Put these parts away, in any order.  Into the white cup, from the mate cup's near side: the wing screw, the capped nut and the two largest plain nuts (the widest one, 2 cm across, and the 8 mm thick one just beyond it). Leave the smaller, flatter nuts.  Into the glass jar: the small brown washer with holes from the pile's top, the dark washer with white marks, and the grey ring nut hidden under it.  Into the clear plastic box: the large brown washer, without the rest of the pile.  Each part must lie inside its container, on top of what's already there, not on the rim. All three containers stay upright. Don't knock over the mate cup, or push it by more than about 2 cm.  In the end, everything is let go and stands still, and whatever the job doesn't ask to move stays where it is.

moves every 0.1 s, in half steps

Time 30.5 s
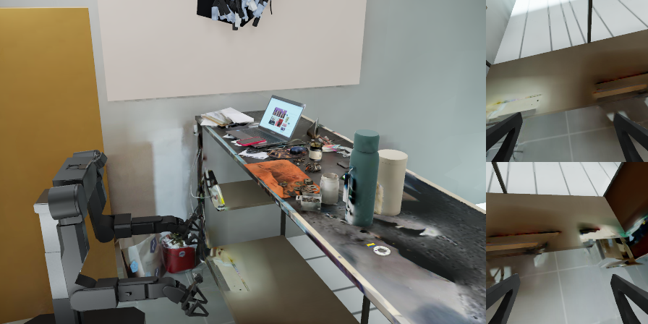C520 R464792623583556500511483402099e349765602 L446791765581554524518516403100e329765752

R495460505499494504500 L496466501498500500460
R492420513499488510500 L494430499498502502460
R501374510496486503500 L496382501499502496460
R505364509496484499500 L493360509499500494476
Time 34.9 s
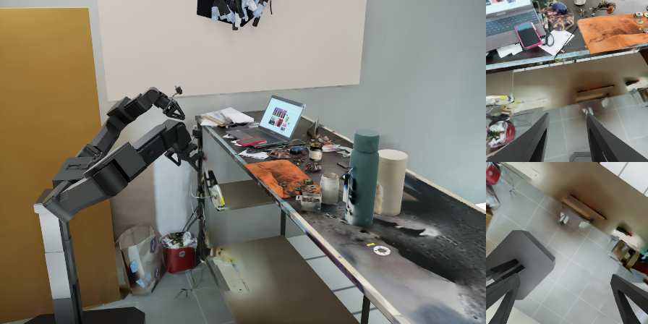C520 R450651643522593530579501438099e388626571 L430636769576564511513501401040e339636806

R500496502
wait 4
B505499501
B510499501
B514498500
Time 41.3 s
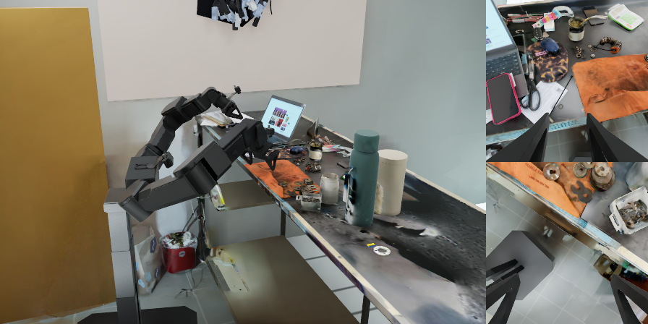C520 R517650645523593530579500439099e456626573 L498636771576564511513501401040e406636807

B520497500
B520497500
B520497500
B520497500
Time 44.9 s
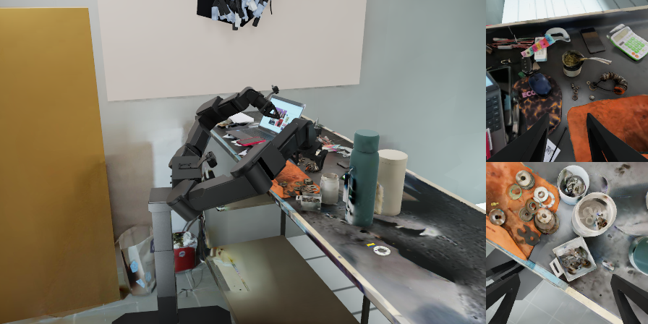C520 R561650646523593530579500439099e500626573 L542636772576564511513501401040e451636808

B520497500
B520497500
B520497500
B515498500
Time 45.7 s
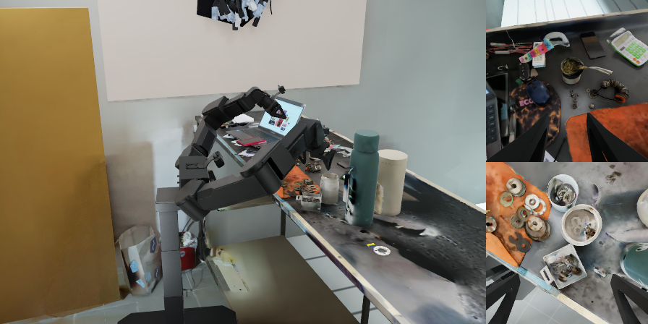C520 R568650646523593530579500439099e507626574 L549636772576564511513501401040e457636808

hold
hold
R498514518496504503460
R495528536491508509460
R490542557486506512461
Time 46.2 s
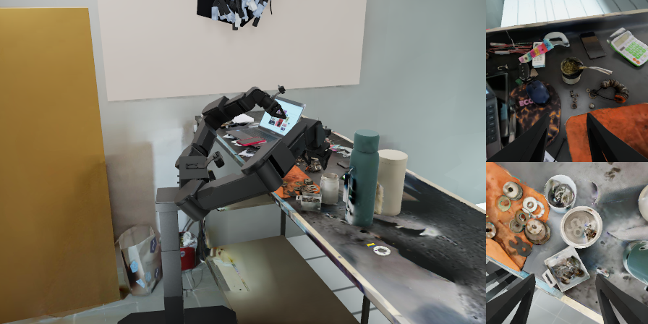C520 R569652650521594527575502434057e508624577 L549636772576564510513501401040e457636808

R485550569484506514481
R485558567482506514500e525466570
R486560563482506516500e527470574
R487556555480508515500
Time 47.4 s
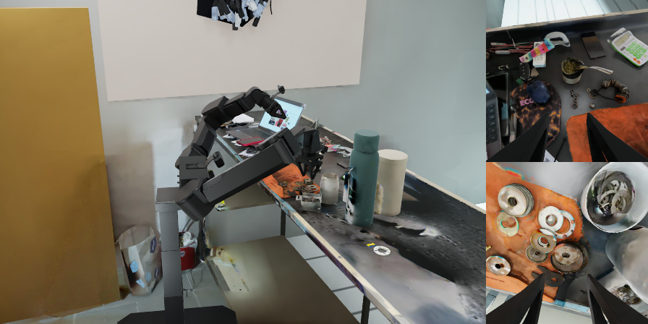C520 R565673673504600504563501422045e520617605 L548636772576564511513501401040e457636808

R501530504495504505500
R499528506
R499524506e515516506
R497524504497502504500e516516504
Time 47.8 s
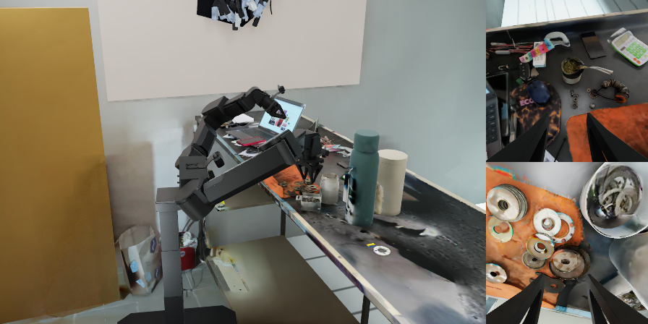C520 R565677673502600502561501421045e522618607 L548636772576564511513501401040e457636808

R497524506
R496520503496500503500
R496514503
R495512505
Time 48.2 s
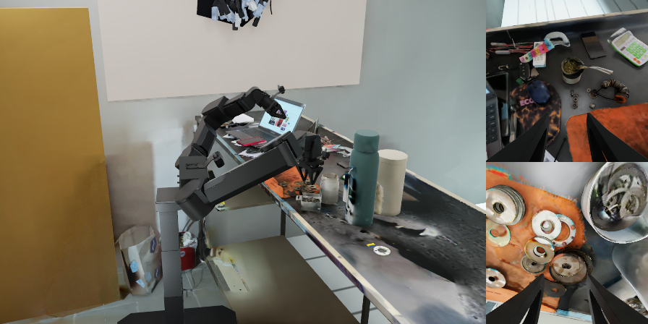C520 R565678674501600502560501420045e523619607 L548636772576564511513501401040e457636808

R496510503
R496510501
R498510502
R498510502
R498508502
R498504500
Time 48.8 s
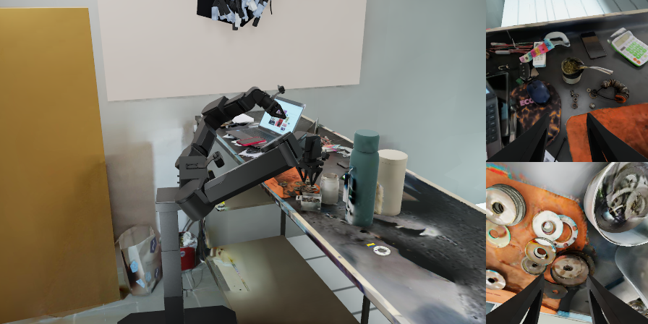C520 R565679674500600501560501420045e524620608 L548636772576564511513501401040e457636808

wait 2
R499504496
R497504492
R497504492
R501504492
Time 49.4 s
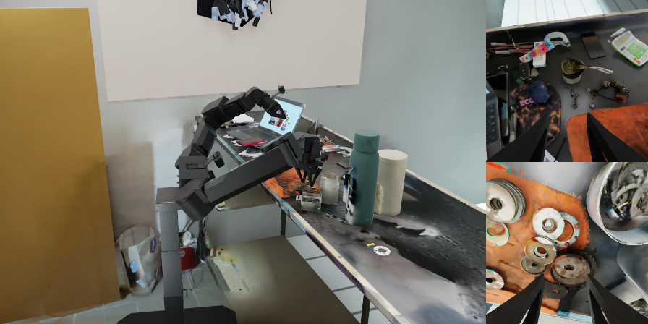C520 R564680674500600500561500421045e524620608 L548636772576564511513501401040e457636808

R501512494
R499518494
R499516494
R501512492
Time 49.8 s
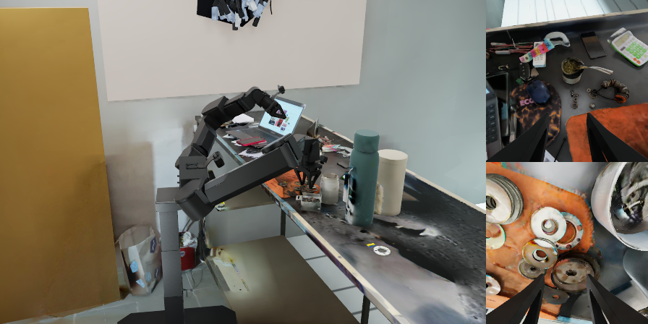C520 R564683674500600499561500421045e525621608 L548636772576564511513501401040e457636808

R503512492
R503514492
R503512490
R503508490
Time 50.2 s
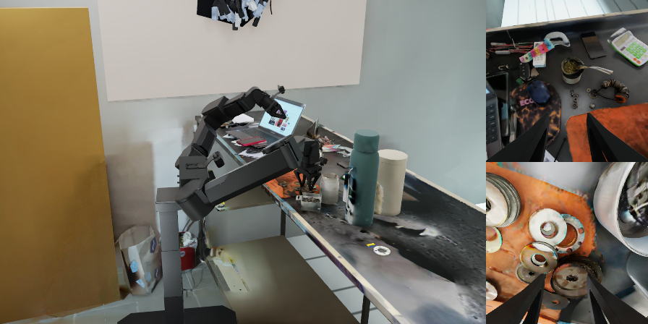C520 R564685674500600500561500421045e525622608 L548636772576564511513501401040e457636808

R505510491
R505514491e510516487
R505512491e510516487
R503512492
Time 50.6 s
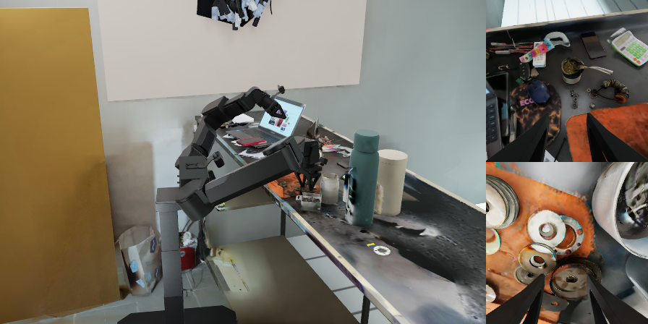C520 R564685674501600500561499421045e526623608 L548636772576564511513501401040e457636808

R503510492
R503510492
R503510492
R503510492
R503510492
R503510492
R503510492
R503510492
R503510490
R503510490
R503510490
R503506492
R503502490
R503502492
R505502493
R505502493502502502483
R505504493502502502483
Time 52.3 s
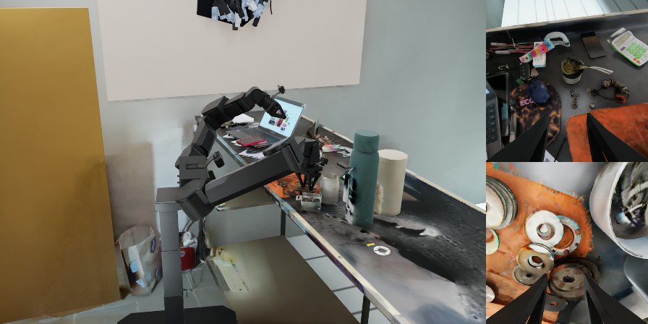C520 R564685674501600500561499421035e526623607 L548636772576564511513501401040e457636808

R503504494502502502490
R503504494
R503504494
R503504494
R501500494
R503494494
R503472494502502500500
R501452496502502498500
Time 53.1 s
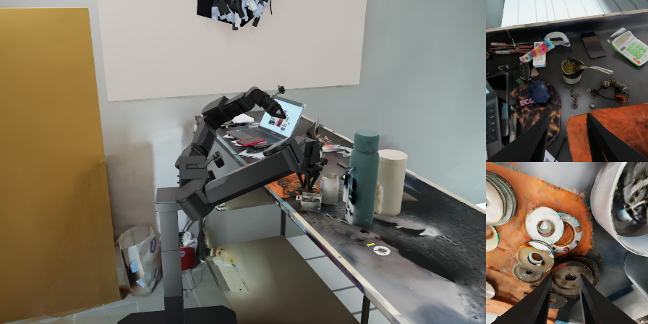C520 R564685673499600499562500421029e525622607 L548636772576564511514501401040e457636808

R506426499507502491500
R508402501510502485500
R515392496512502483500
R519396491514502484500
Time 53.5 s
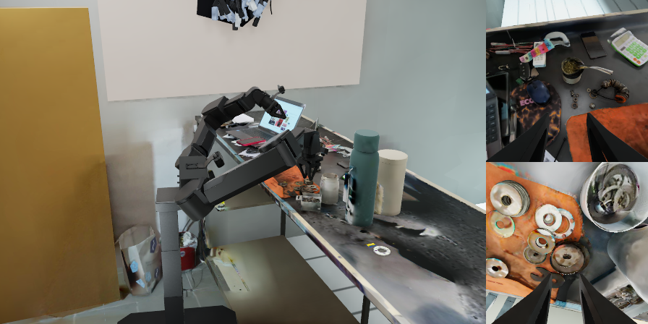C520 R565673673503600502562500421029e522619605 L548636772576564511514501401040e457636808

R531410478514504484500
R539416469512502483500
R548426460512502485500
R552434457512504485500
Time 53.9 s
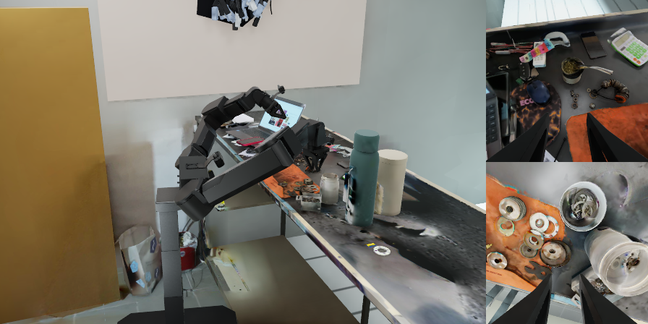C520 R572662667510599509563501423029e519617601 L548636772576564511514501401040e457636808

R537454465508508489500
R533462468508506489500
R530464474508500487500
R532464470510504489500e484492486
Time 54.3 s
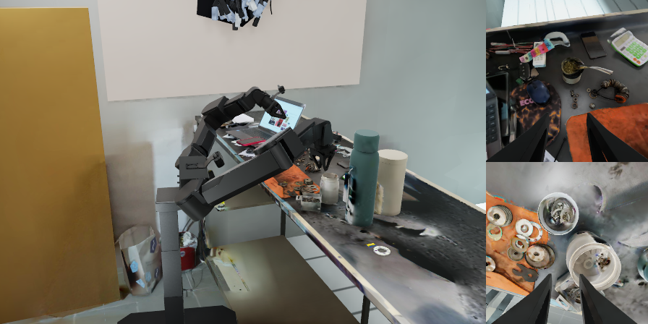C520 R578659662514598512562501422029e518618598 L548636772576564511513501401040e457636808

R526466473507504491500e483488490
R517478480505504493500
R512480487505502491500
R508484487505502493500
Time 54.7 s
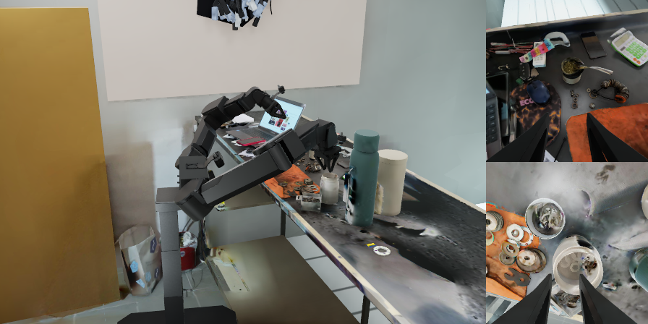C520 R581659659517598514561501421029e517618596 L548636772576564511513501401040e457636808

R508490489503500492500
R507492491503500492500
R505496491
R503500490
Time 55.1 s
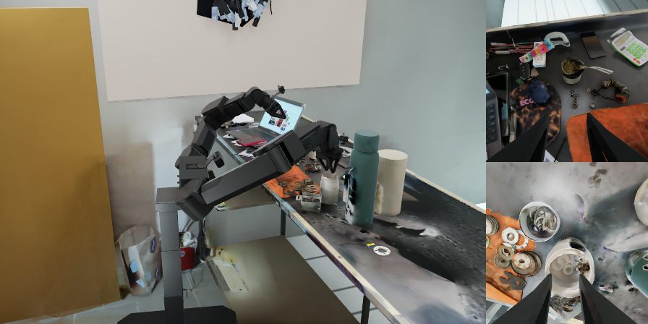C520 R583660657519597516560501420029e517619595 L548636772576564511513501401040e457636808

R501498494
R500492498
R498488500
R498488500
R498488500
R498488500
R498488500
R498490500
R498492500
R498492500
R498492502
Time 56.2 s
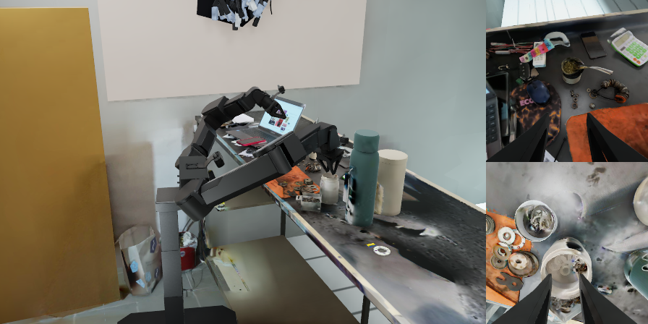C520 R584661656519597516560501420029e517619594 L548636772576564511513501401040e457636808

R500494500
hold
hold
hold
R488480511500500502518
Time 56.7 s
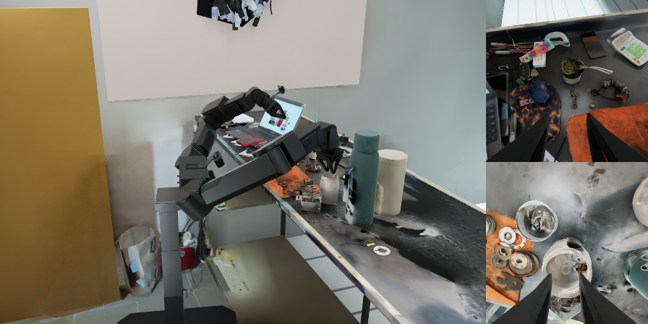C520 R583660656519597515560501420032e517619594 L548636772576564511513501401040e457636808

R479464519497500504518
R464470540495500505512
R456490557493498509500
R450512560490494511500
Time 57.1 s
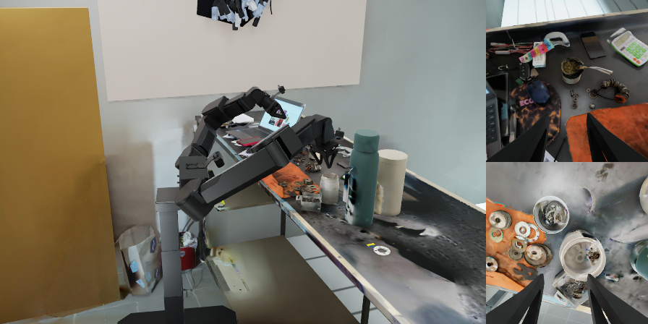C520 R578655660516598514559501419046e515616597 L549636772576564511513501401040e457636808

R446522559491494509500
R446532553489496509500
R449540552489494511500
R458554543489494511500
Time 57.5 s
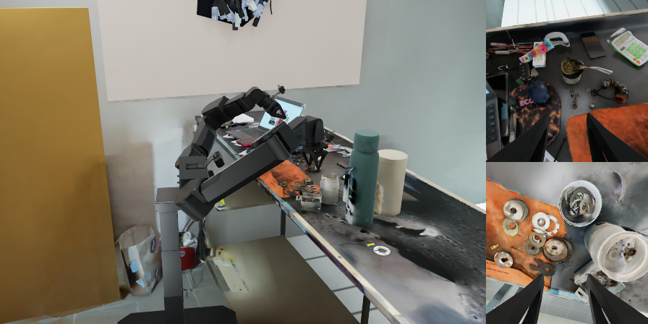C520 R568660669510599508559501419046e516614602 L549636772576564511513501401040e457636808

R469566534490496511500
R479572521490496513500e534526519
R488574515490496513500e538532515
R490562513494496511500
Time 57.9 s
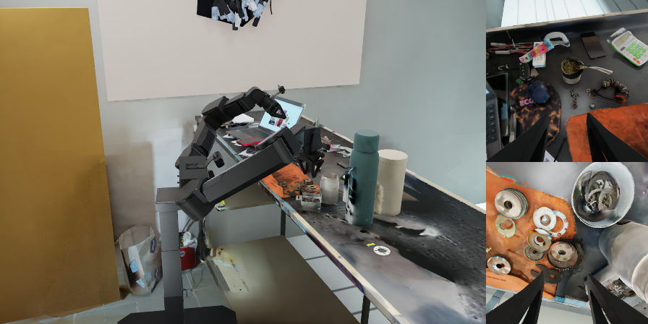C520 R566670671505600504559500419046e519616604 L549636772576564511513501401040e457636808

R490536511495496507500
R492530511495496505500
R495536509495498505500
R495540509495498505500
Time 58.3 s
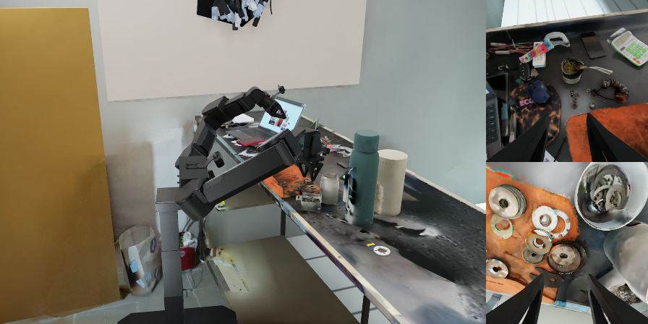C520 R565674672503600504559501420046e521618605 L549636772576564511513501401040e457636808

R495536509495496505500
R495534507495496505500
R497534508495498505500
R495536507495498505500
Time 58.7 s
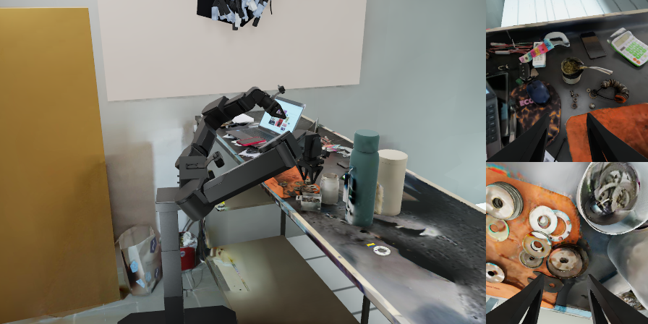C520 R565677672502600503560502420046e522619605 L549636772576564511513501401040e457636808

R495532507496498503500
R495526507494498503500
R495520507496498503500
R495518507
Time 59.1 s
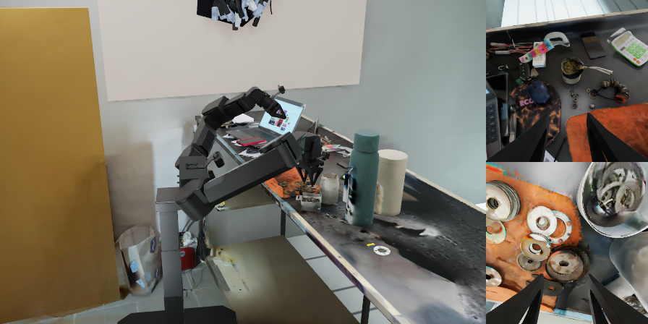C520 R565678672502600503560501420046e523620605 L549636772576564511513501401040e457636808

R495518507
R495518507
R495514505
R497508504
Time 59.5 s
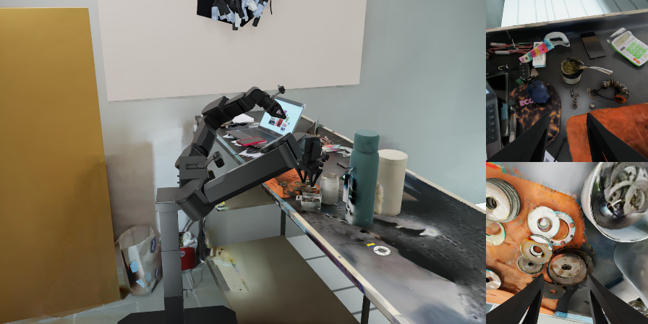C520 R565680673501600501560501420046e523620606 L549636772576564511513501401040e457636808

hold
hold
hold
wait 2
R500510500
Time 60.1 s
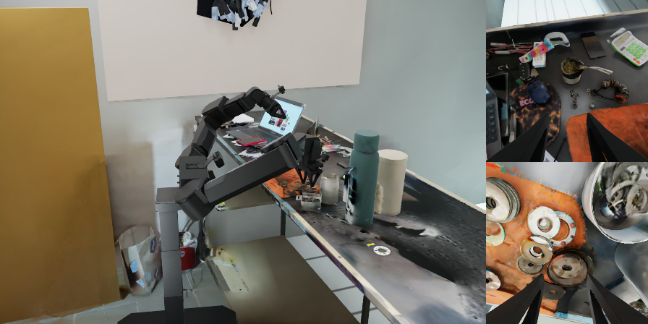C520 R565681673501600501560501420046e524620607 L549636772576564511513501401040e457636808

R500516498
R496518497
R498514498
R500512498
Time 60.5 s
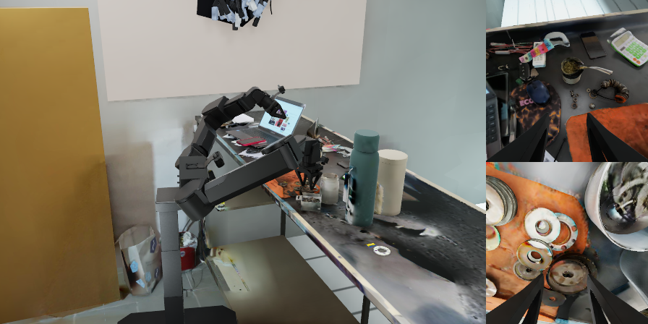C520 R565684673500600501560501420046e525621607 L549636772576564511513501401040e457636808

R501514496
R501514496
R503510496
R503506496
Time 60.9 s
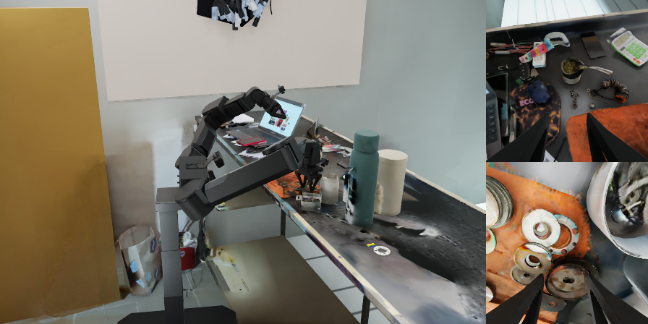C520 R565686673500600501561501420046e525622607 L549636772576564511513501401040e457636808

R503504496
R503504496
R503504496
R503504496
R501504496
R501504496
R500504498
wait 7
R500502498498500502482
R500502498498500502482
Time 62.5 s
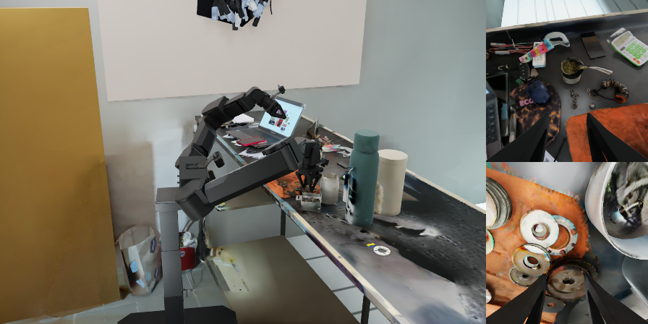C520 R565686673501600501561500421038e525622607 L549636772576564511513501401040e457636808

R500502500500500502488
R500502498500502502494
R500502498500502502494
R502502498498500500494
R502498498498500500504
R500492498
R502472498
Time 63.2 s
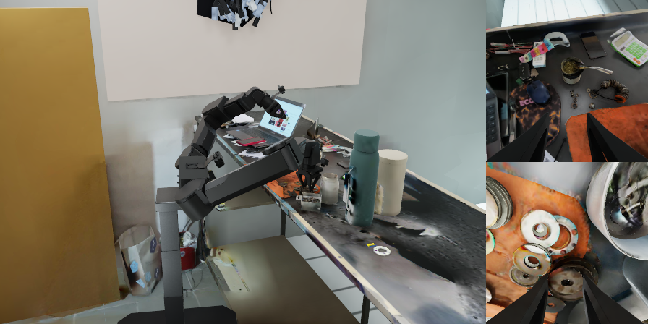C520 R565686673500600500561500421035e525622607 L548636772576564511513501401040e457636808

R502450498502502498500
R506424501505502491500e478478487
R507398505510502485500
R516388504515500482500
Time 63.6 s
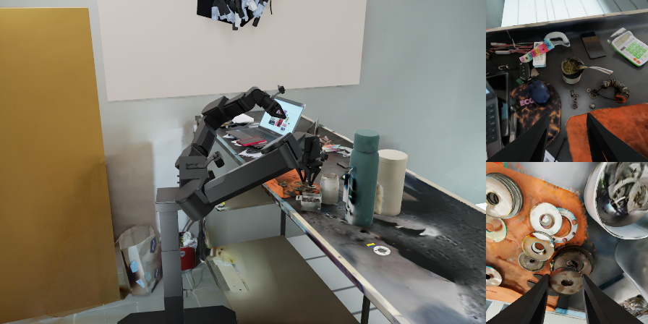C520 R564680673500600500561500421035e524621607 L548636772576564511513501401040e457636808

R521390491515502482500
R534402474514504484500
R541408467514504484500
R550422458514506484500
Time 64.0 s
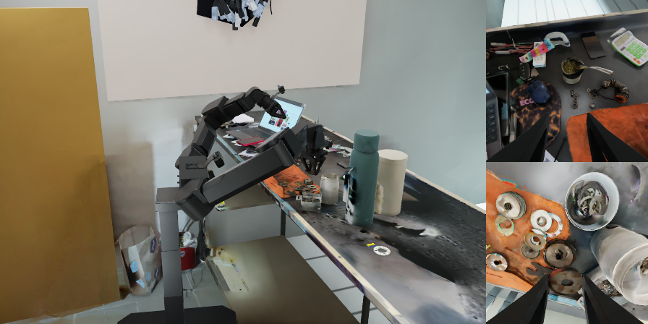C520 R568667670506600506562501422035e520618603 L548636772576564511513501401040e457636808

R553430453512506483500
R535450464510506489500
R531456468510506489500
R530458472508500487500
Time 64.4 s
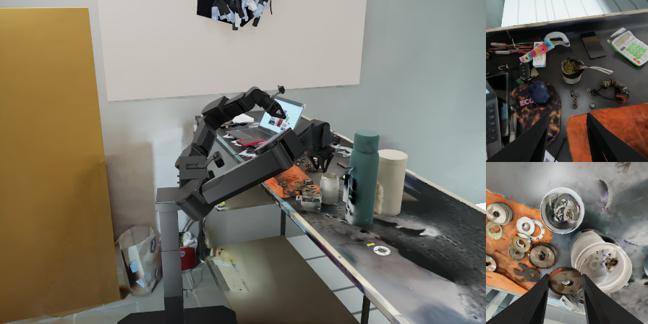C520 R576661663512599510562500422035e518618598 L548636772576564511513501401040e457636808

R533458466510504487500e480490481
R528462471510506489500e480488487
R517472476505504491500
R512474485507502491500
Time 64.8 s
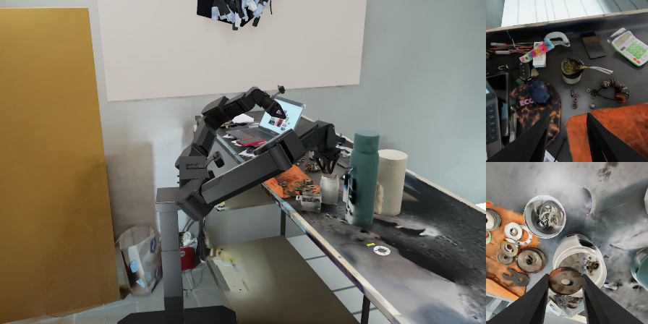C520 R581661659516598513562500421035e517618596 L548636772576564511513501401040e457636808

R508480487507502493500
R508484487505502493500
R508488489503502494500
R506492489503500494500
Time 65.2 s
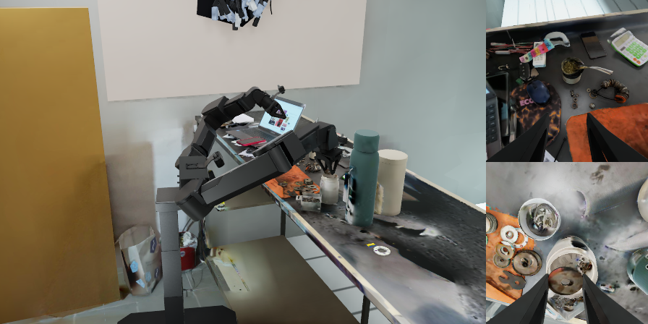C520 R583661657519597515561500420035e517619595 L548636772576564511513501401040e457636808

R508494489505500495500
R503490490
R501486494e488492496
R498482500e488488500
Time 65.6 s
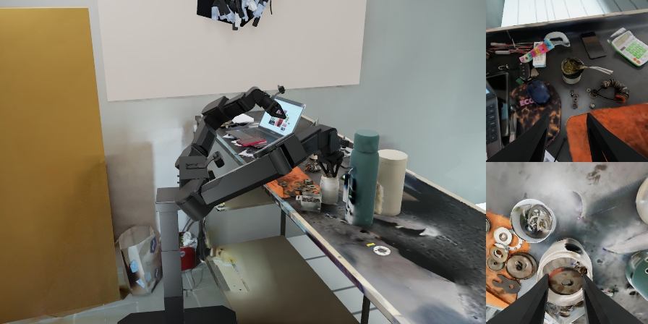C520 R584664656519597515560501420035e517620594 L548636772576564511513501401040e457636808

R496478499
R495468505503498494500
R495468505503498494500
R496476503
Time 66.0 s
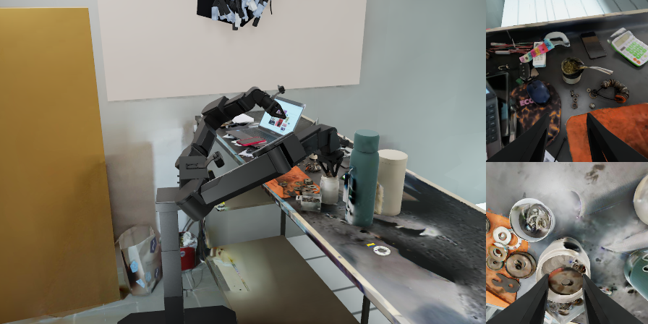C520 R584662655520597515560500420035e517619594 L548636772576564511513501401040e457636808

R497486504
R500494502
R500496500
hold
hold
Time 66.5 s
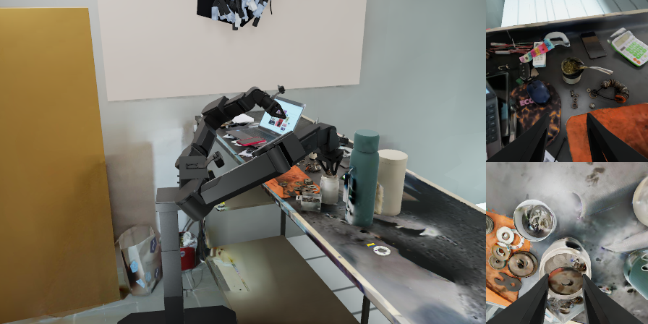C520 R583661656520597516561500420035e516619594 L548636772576564511513501401040e457636808

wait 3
R498508500
R496516499
R496520499
R499524496
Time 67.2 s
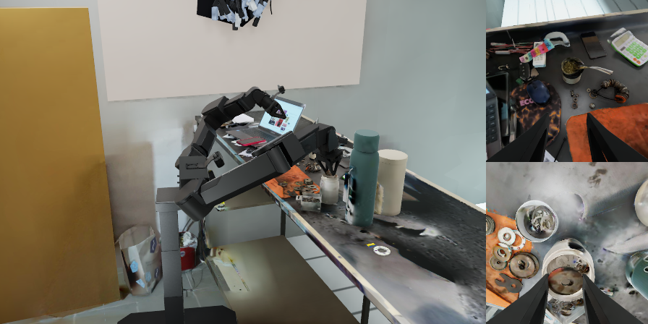C520 R583662657521596516561500421035e516619594 L548636772576564511513501401040e457636808

R501522492
R501520492
R501518494498502502514
R501518494498500502506
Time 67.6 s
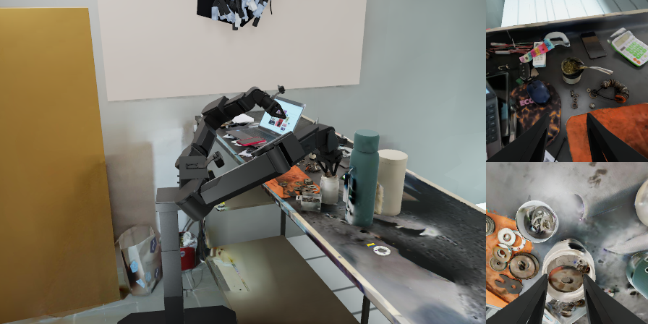C520 R583662657522596517561500421041e516619593 L548636772576564511513501401040e457636808

R501518494
R501516494
R501516494
R503516494
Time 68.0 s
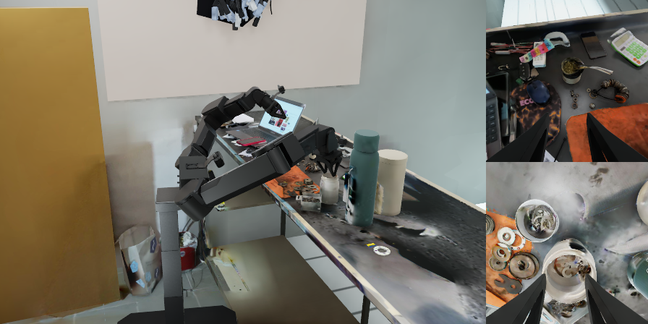C520 R583663657521596517561500421042e516619593 L548636772576564511513501401040e457636808

R503512494
R503504496
R502492498
R504474501
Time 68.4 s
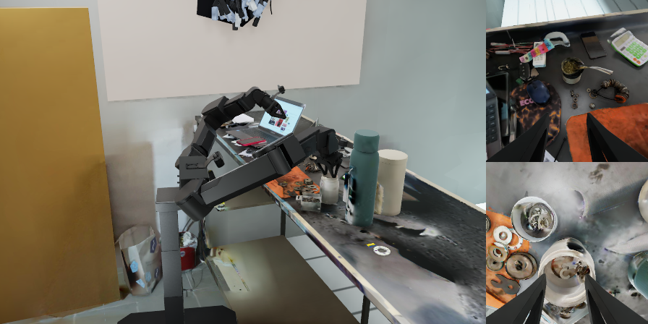C520 R583664656520597516561500421042e517619593 L548636772576564511513501401040e457636808

R504460501
R503448506502502498521
R501440510501500496521
R478444531498496500517
